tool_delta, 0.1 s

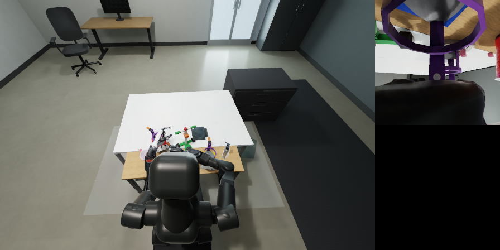R -131 1019 591, -42 57 70, -86 0 -52, 52, tips -55 86 167, -60 155 180, -50 91 113, -69 94 108, -86 95 101. L -127 900 657, 93 21 29, -16 -48 86, 45, tips -5 113 152, -4 179 160, 16 107 102, 27 112 103, 43 113 105. Camera 1141, 0 78 63, 100 0 0

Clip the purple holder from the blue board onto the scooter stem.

R500502516500500500501t500501500i500500500 L500500500500500500506t500501500i500499500
